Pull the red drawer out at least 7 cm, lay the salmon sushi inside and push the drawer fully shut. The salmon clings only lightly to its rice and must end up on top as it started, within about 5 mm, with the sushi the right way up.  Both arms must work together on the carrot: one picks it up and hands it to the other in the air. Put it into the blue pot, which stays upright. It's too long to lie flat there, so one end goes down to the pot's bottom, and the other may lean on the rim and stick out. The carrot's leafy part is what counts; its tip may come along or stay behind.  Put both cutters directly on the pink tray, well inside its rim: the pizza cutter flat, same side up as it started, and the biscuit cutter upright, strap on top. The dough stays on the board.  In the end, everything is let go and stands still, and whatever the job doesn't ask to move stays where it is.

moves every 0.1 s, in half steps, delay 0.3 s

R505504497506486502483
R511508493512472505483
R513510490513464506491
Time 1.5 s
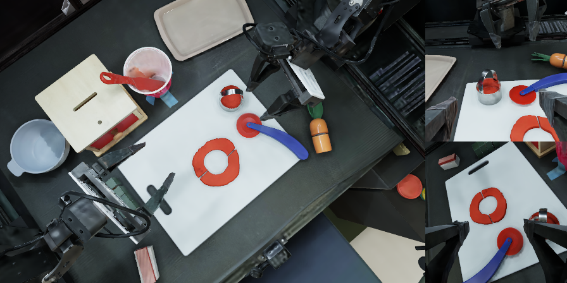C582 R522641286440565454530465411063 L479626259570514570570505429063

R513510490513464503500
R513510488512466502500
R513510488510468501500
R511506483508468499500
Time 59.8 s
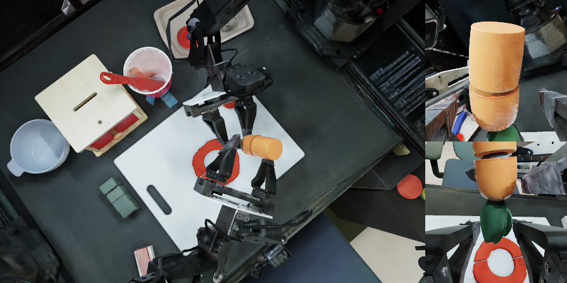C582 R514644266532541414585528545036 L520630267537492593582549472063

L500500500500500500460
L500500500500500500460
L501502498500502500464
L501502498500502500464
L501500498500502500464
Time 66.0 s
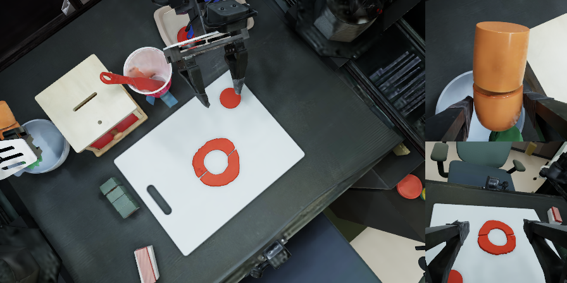C582 R507633286531540414585530544062 L408638271481576563595498532037

R501504508 L494572510496504502490
R501504508 L494562508495504503490
R502504510 L497554503495504503490
R502504510 L500548500495504503490
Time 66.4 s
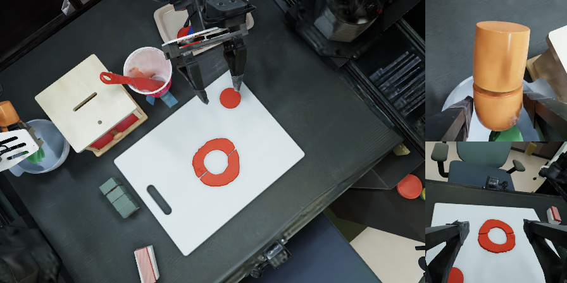C582 R506632287531540414585530544062 L404648274480578559594497535037

R501506508 L501542498495504503490
R502506507 L500536497495504503490
R502506507 L500534497495502503490
R503504505 L500532497495502503490
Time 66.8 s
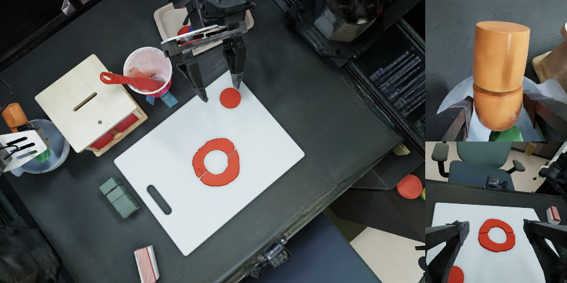C582 R506632288531540414585530544062 L403656275480578559594497535037

R502506507 L500532497495502503490
R502506507 L501532496495504503490
R500506506 L503526497495504503490
R503506505 L503522497495504503490
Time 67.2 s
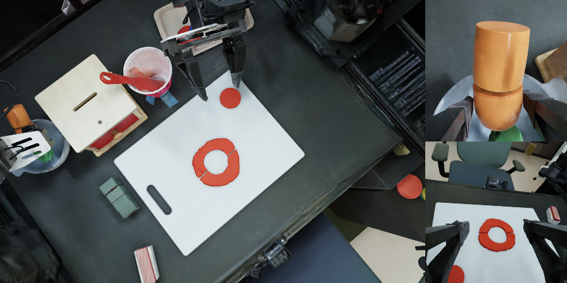C582 R506631289531540414585530544062 L403659275479578559593498536037

R503508505 L501518496493504502490
R503508505 L501518496493504502490
R503508505 L502516494493502502490
R502506504 L501516496
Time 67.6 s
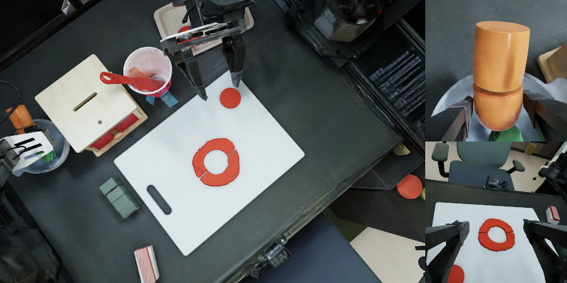C582 R506631289531540414585530544062 L403661275479578559594498535037

R503506503 L501516496495502503490
R502506504 L501514496496504502490
R502506504 L500514497495504503490
R502506504 L500514497495502503490
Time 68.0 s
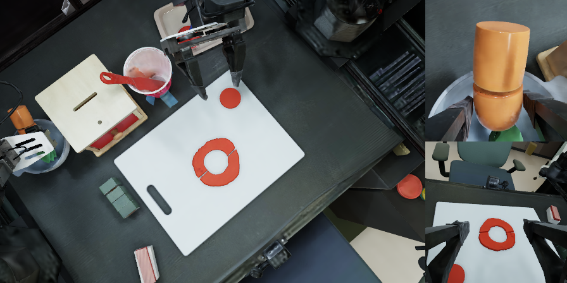C582 R506631289531540414584530545062 L403661275480578559594497535037

R500506503 L500514497
R503506503 L503514497
R502504501 L503514497
R502504501 L503514497
R502504501 L503514497
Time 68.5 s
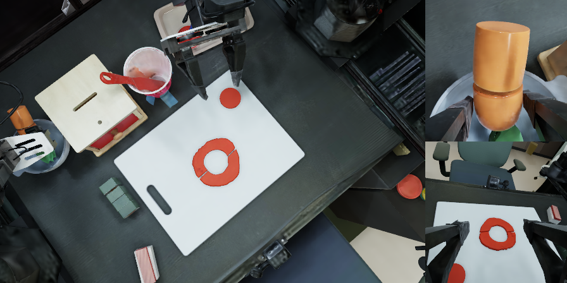C582 R506632289532540414584529545062 L403661275480578559594498535037

R502504501 L503514497
R502504501 L503514497
R502504501 L503514497
R502504501 L503514497
L504510498
L503506500
L504502501
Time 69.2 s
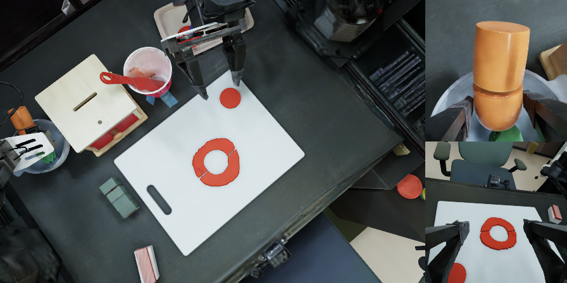C582 R506632289532541415584529545062 L403662275479578558594499535037

L502502501
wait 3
L502502501500502500514
L502500501500500500514
L502500501500500500512
hold
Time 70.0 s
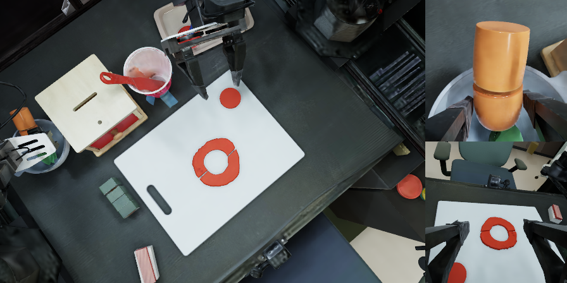C582 R506632290532541415584529545062 L403663274479579558594500535037

hold
hold
hold
L507464477
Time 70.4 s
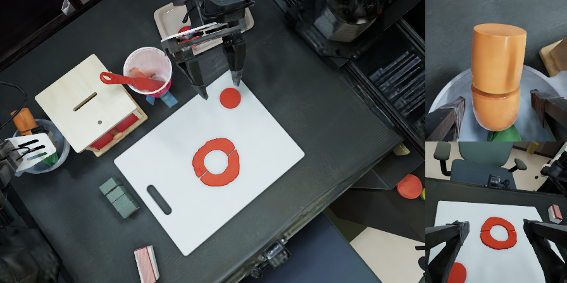C582 R506632290532541415584529545062 L403663274479579558594500534050

L516426453
L526402444
L534396445
L551422464501492496500
L568450481501488496500
L576468494501488498500
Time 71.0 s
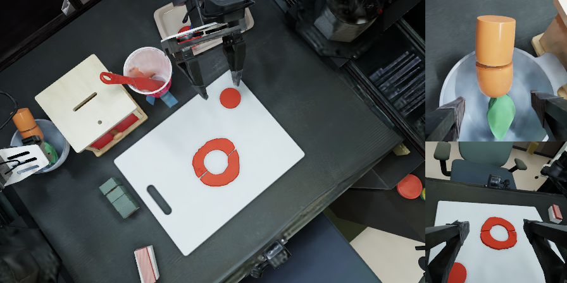C582 R506632290532541415584529545062 L406651267479579558594501534050

L578480500502488501500
L580488505502486501500
L583492507503486500500
L584490508503486500500
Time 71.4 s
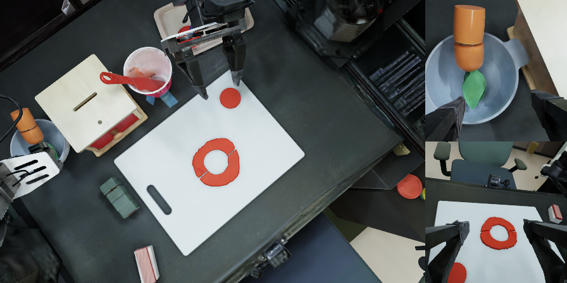C582 R506632290532541415584529545062 L417642263476579556592500540050

L586492507503486500500
L584492506503486500500
L582502509503484500500
L579514512503482500500
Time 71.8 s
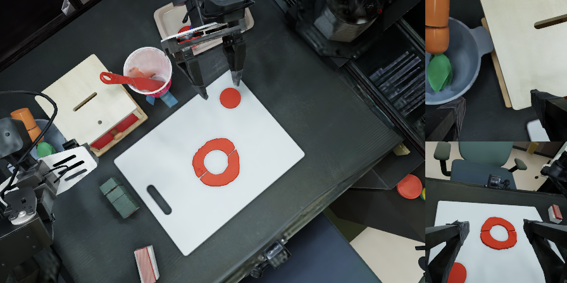C582 R506632290532541415584529545062 L431642263471579554588500547050

L573518512503484500500
L548510509503490500500
L529516509504492498500
L519522511504492498500
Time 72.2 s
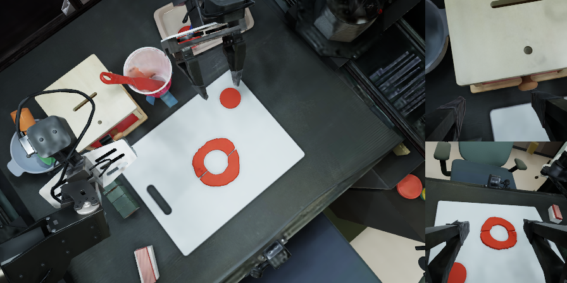C582 R506632290532541415584529545062 L445644264464578551583501556050

L517524514504492498500
L518518513503494497500
L514514512503496497500
L512510510503496497500
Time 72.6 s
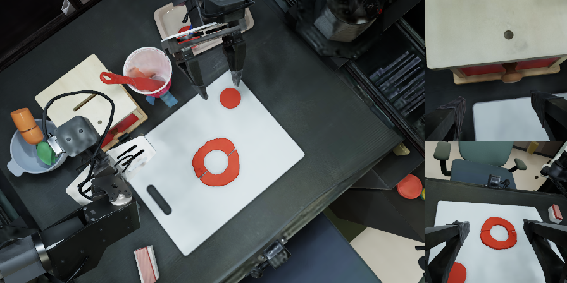C582 R506632290532541415584529545062 L450649265461578550580502560050

L509508511503496497500
L509506511505494497500
L508506512505494497500
L507506511
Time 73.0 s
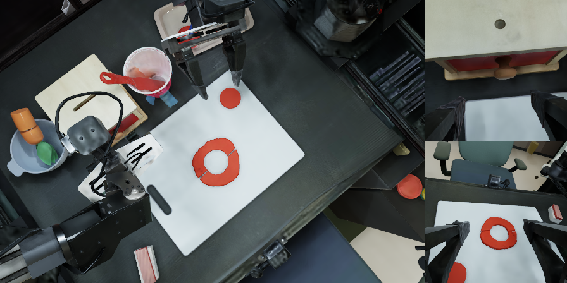C582 R506632290532541415584529545062 L452653266460577549579502562050

L505500510
L504494508
L504490508
L504490508
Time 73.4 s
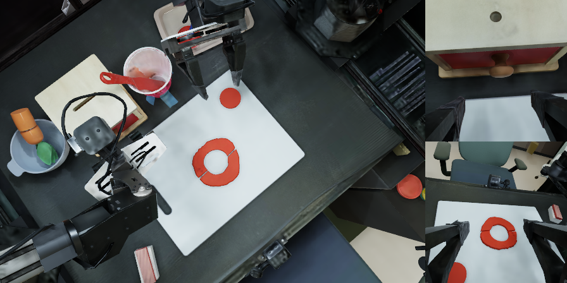C582 R506632290532541415584529545062 L453655267459577549577501563050

L502492507
L502492507
L502492507
L502492507
L502492507
L502492507
L502492507
L502492507
L499494504
L500494503
L499494502
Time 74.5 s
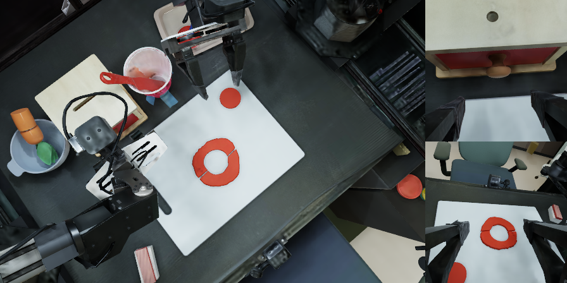C582 R506632290532541415584529545062 L454655267459577549577501564050

L499494502
L500496500
L499494502
L499496502
L500496500
L499496502
L499496502
L499496502
L492510509
L487520518
L480528520
L481526510
L482526506
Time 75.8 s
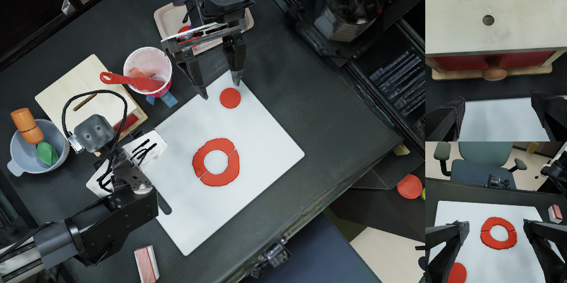C582 R506632290532541415584529545062 L454655269460577550577498564050

L482524506
L482524506
L482524503
L482524503
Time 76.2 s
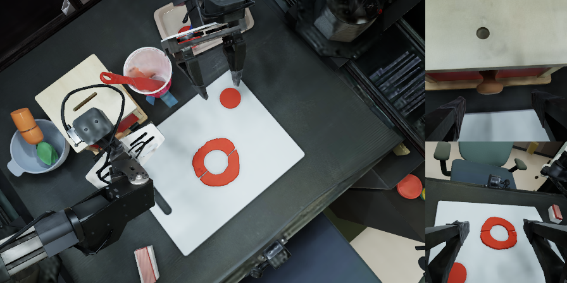C582 R506632290532541415584529545062 L452658272461577550577497564050

L483522501
L483522504
L484518500
L487514497
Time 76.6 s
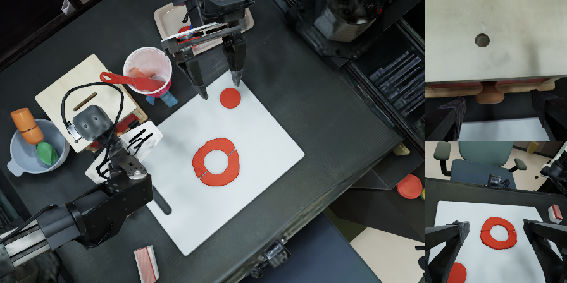C582 R506632290532541415584529545062 L451661274461577550577497564050

L490510494
L488510493
L491510492
L491508492
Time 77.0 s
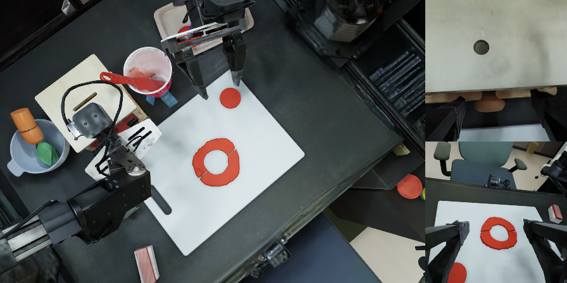C582 R506632290532541415584529545062 L450662275461577550577497564050

L491510492
L488510493
L490510494
L490508494
L490508494
L490508494
L491510492
L491508492
L491506495
L493506496
L493506496
L493506496
L493506496
L491508495
L495504496
L497502497
hold
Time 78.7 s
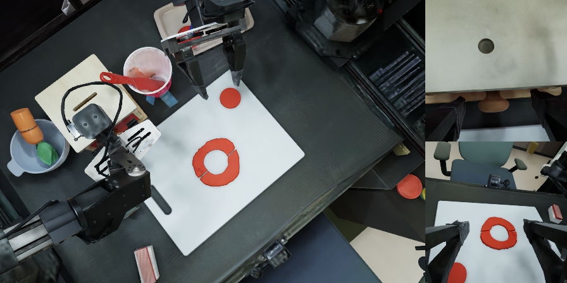C582 R506632290532541415584529545062 L450663274460577550577498564050

hold
L498502499499500502460
L498502499499500502460
L498500499499500502465
L498500499500500500477
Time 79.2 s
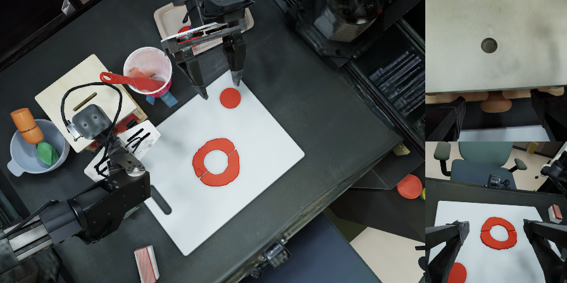C582 R506632290532541415584529545062 L449663274460577550577499564043

L500502500500500500477
L498500499499500502477
L518500476
L537500453
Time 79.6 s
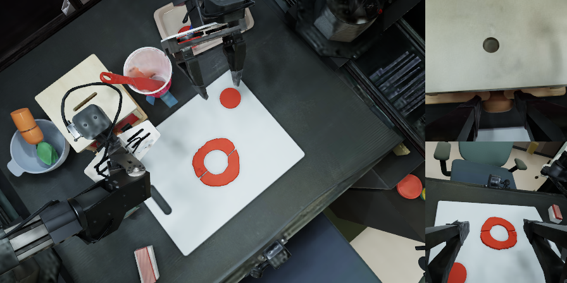C582 R506632290532541415584529545062 L449663274460577549577499564024

L541500448
L546500442
L545500444
L544500445
L529500462
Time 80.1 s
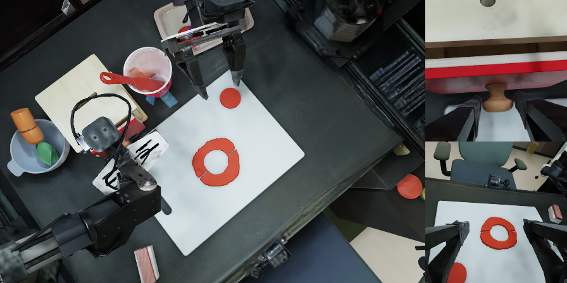C582 R506632290532541415584529545062 L453663269459577550577499564024

L523500470
L523500470
L526500469
L524500471
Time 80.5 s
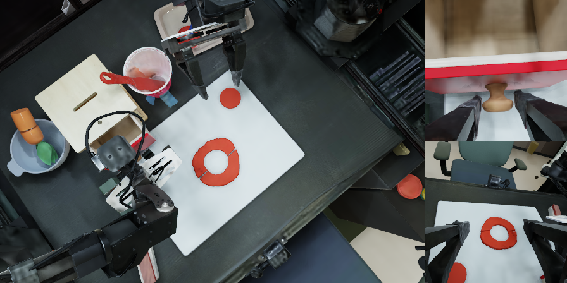C582 R506632290532541415584529545062 L460663261459576550577499564024

L519500474
L517500477
L517500480
L515500479
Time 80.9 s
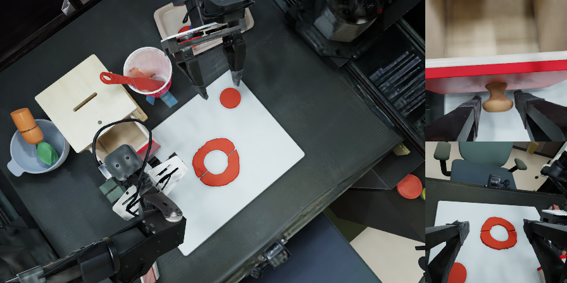C582 R506632290532541415584529545062 L463663258459576550577500564024

L517500480
L513500482
L509500486
L508500491
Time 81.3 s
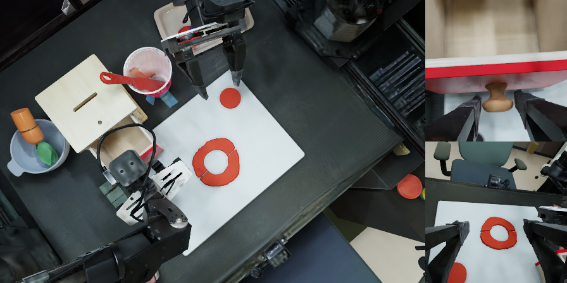C582 R506632290532541415584529545062 L465663255459576550577500564024

L506500490
L505500491
L506500490
L505500491
L506500490
L506500490
L506500490
L508500491
L505500491
L504500493
L504500493
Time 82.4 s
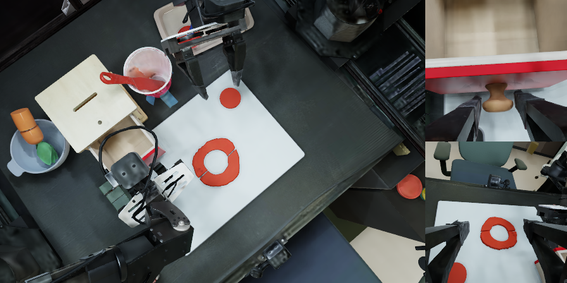C582 R506632290532541415584529545062 L465663255459576550577500564024

L504500493
L504500493
L504500495
hold
hold
